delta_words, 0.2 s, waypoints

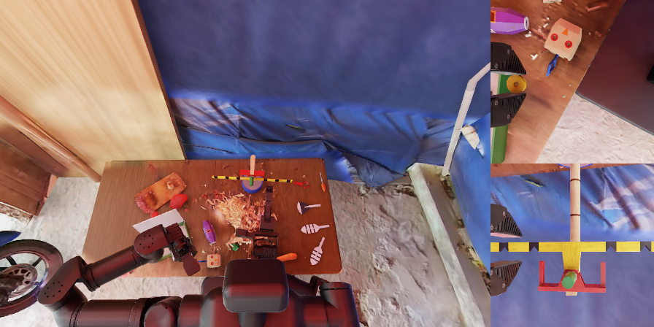R 90 1030 383, 11 -1 99, 0 -100 -1, 32. L -257 1147 130, -1 100 -4, -87 -3 -50, 24. Camera 1268, -1 90 44, 100 1 0

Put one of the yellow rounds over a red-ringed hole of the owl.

R right 0 tipaway 0 open 1 L right 15 down 2 near 5 cw 9 tipright 1 close 24
